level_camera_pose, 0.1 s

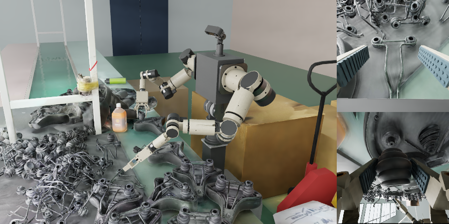R -187 771 2017, -1 82 -58, 100 -1 -2, 50. L -195 763 1320, -69 69 24, 36 3 93, 75. Camera 884, 0 34 94, 100 0 0
R453693754499582442600499498050 L451691580431569524536503593075

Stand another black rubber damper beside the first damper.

R454685746490585448600508494009 L451691580431569524535503593076
